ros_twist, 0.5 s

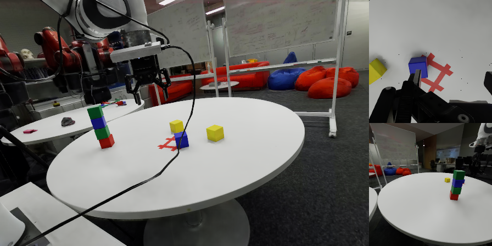R 462 -134 206, 0 1 -100, -54 84 1, 87. Camera 40 -568 319, 76 57 -32, 54 -82 -17

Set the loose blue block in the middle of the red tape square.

twist: {linear: {x: 0.111, y: -0.017, z: -0.173}, angular: {x: 0.00, y: 0.00, z: 0.10}}
gripper: {position: 0.087}
